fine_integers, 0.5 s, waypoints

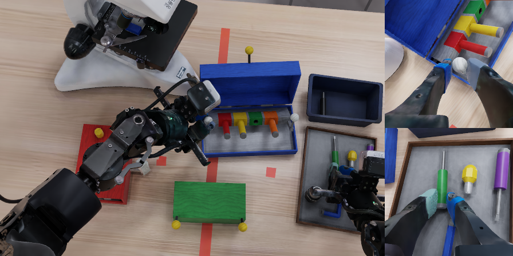R 305 -245 19, 75 17 -63, 5 -98 -21, 12. L 356 14 79, 43 -55 -72, -79 -61 0, 15. Camera 37 13 890, 35 3 -94, 9 -100 0
30513,-24461,1885,-26602,676,-12192,1195,35555,1435,7947,23766,-11640,9614,1528

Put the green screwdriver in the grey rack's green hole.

30335,-24368,1655,-26668,687,-12116,178,35551,1461,7958,23759,-11548,9673,417
